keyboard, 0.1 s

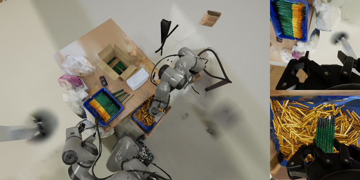R 190 1491 93, 2 100 2, -66 3 -75, 59. L -416 944 -64, -34 89 30, -61 3 -79, 89. Camera 1330, 0 97 24, 100 0 0

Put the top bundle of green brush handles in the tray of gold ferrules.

R> f3 x40
